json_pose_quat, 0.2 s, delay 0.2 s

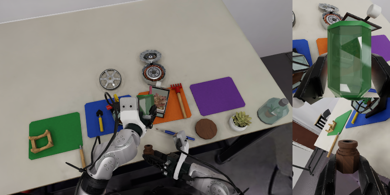R 221 23 63, 60 79 -16, 44 -49 -75, 30. L 348 2 131, 76 -48 -44, -33 -87 37, 50. Camera 68 60 712, 47 -10 -88, -20 -98 0
{"right": {"position": [0.221, 0.023, 0.063], "rotation": [0.505, -0.762, -0.019, -0.404], "gripper": 0.030}, "left": {"position": [0.348, 0.002, 0.131], "rotation": [0.249, 0.846, -0.059, 0.467], "gripper": 0.050}}

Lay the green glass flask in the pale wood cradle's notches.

{"right": {"position": [0.221, 0.023, 0.062], "rotation": [0.503, -0.764, -0.019, -0.404], "gripper": 0.000}, "left": {"position": [0.347, 0.000, 0.132], "rotation": [0.256, 0.844, -0.060, 0.468], "gripper": 0.008}}
